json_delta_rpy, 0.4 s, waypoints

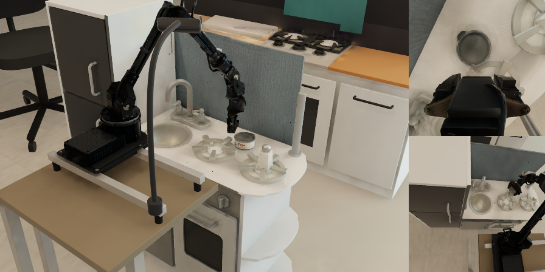R 330 -120 77, 1 -1 -100, -83 -55 0, 55. Camera -673 -779 732, 69 52 -50, 60 -80 0

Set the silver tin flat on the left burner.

{"arm": {"position": {"x": 5.6, "y": 6.9, "z": -9.3}, "rotation": {"roll": 0.0, "pitch": 0.0, "yaw": -1.2}, "grip": 1.00}}
